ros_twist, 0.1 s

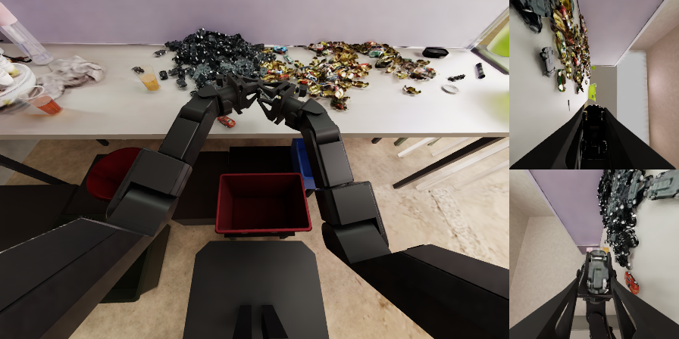R 653 -1 113, 63 78 0, -1 0 -100, 49. L 692 6 107, 52 -86 -2, 3 -1 100, 29. Base. Camera 217 27 424, 49 -2 -87, 0 -100 2

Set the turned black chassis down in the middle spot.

right_twist: {linear: {x: -0.028, y: -0.171, z: -0.034}, angular: {x: -0.09, y: 0.10, z: -0.05}}
right_gripper: {position: 0.050}
left_twist: {linear: {x: 0.000, y: 0.000, z: 0.000}, angular: {x: 0.00, y: 0.00, z: 0.00}}
left_gripper: {position: 0.026}
cmd_vel: {linear: {x: 0.000, y: 0.000}, angular: {z: 0.00}}
